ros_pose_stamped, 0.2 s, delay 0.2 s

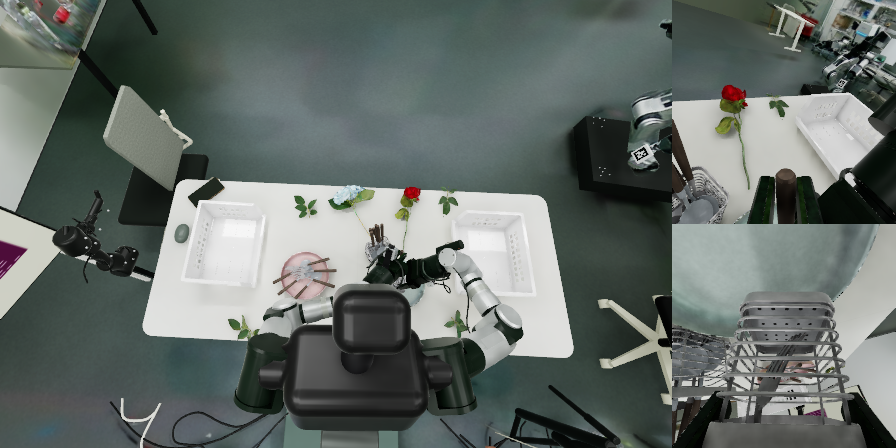R 305 -215 140, -9 66 -75, -96 15 25, 78. L 365 -196 239, 71 -63 -31, -53 -77 35, 13. Camera 49 44 1434, 35 0 -94, 1 -100 0
right_pose: {position: {x: 0.3047, y: -0.2150, z: 0.1405}, orientation: {x: -0.575, y: 0.736, z: 0.309, w: 0.177}}
right_gripper: {position: 0.0775}
left_pose: {position: {x: 0.3648, y: -0.1959, z: 0.2391}, orientation: {x: 0.797, y: -0.138, z: 0.501, w: 0.308}}
left_gripper: {position: 0.0133}

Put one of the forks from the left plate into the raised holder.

right_pose: {position: {x: 0.3045, y: -0.2150, z: 0.1402}, orientation: {x: -0.575, y: 0.737, z: 0.308, w: 0.177}}
right_gripper: {position: 0.0364}
left_pose: {position: {x: 0.3610, y: -0.1966, z: 0.2306}, orientation: {x: 0.800, y: -0.136, z: 0.497, w: 0.307}}
left_gripper: {position: 0.0259}
